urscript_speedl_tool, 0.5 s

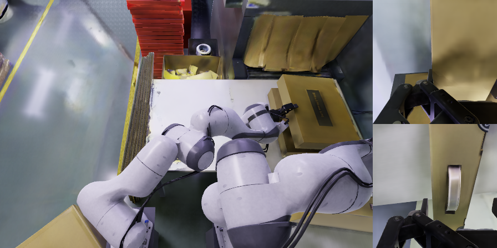R 688 748 134, 34 94 -4, 13 -1 99, 87. L 571 946 633, 91 9 39, -10 99 0, 72. Camera 1100, 2 87 50, 100 -2 0

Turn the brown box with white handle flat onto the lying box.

speedl(in_tool([0.000, 0.000, 0.001, 0.00, 0.00, 0.00]), a=5) # right
rq_move(0) # right
speedl(in_tool([-0.002, 0.000, 0.001, 0.00, 0.00, 0.01]), a=5) # left
rq_move(162) # left
